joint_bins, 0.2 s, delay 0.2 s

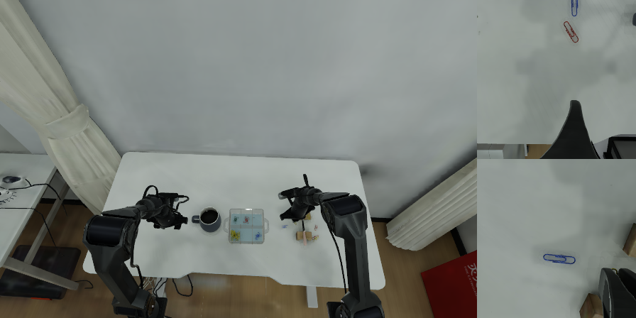R joints 15 135 -72 -1 31 -3, 366 -199 52, 0 0 -100, 35 -94 0, 7. L joints -3 103 -45 4 30 -8, 285 290 142, 6 0 -100, -1 -100 0, 50. Camera -84 10 1135, 57 3 -82, 4 -100 -1

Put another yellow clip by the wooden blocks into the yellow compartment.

128 128 128 128 128 128 0 128 128 128 128 128 128 129
